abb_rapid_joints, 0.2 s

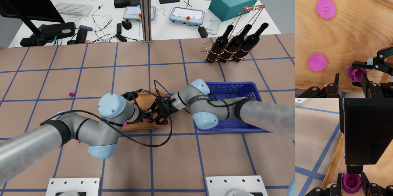R joints 96 -67 125 -137 -45 -108, 396 -3 35, -23 70 -68, 95 31 -1, 35. L joints -110 -102 -129 -28 78 -40, 390 25 62, 9 -28 -96, 30 -91 29, 39. Camera 225 -13 697, 41 3 -91, -2 -100 -5
T_ROB_R: MoveAbsJ [95.8,-66.8,124.9,-137.2,-44.6,-107.8], vmax, fine, tool0;
T_ROB_R: g_MoveTo 34.9;
T_ROB_L: MoveAbsJ [-110.3,-101.8,-128.5,-27.8,77.7,-40.2], vmax, fine, tool0;
T_ROB_L: g_MoveTo 38.7;

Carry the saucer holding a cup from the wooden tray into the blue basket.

T_ROB_R: g_MoveTo 26.0;
T_ROB_L: MoveAbsJ [-107.7,-102.0,-128.1,-28.0,77.6,-40.1], vmax, fine, tool0;
T_ROB_L: g_MoveTo 38.6;
